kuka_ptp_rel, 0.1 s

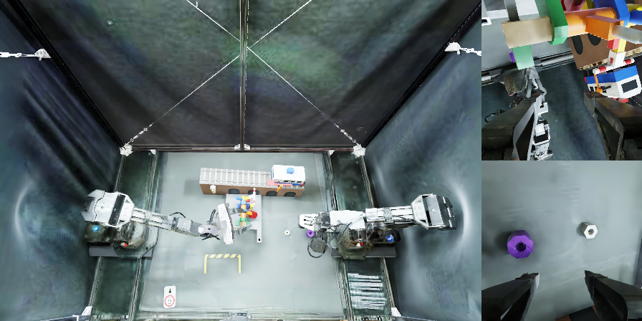R joints -4 -34 65 -6 41 -82, 33 -268 70, 9 28 -95, 11 95 29, 49. L joints -6 3 32 89 24 91, 37 -22 159, 34 -77 -54, 94 23 25, 44. Camera -228 7 1228, 44 0 -90, 0 -100 0

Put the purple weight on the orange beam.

R: PTP_REL {A1 0.50, A2 0.49, A3 -0.86, A4 1.06, A5 3.06, A6 -0.17}
R: GRIP(49.8)
L: GRIP(44.1)
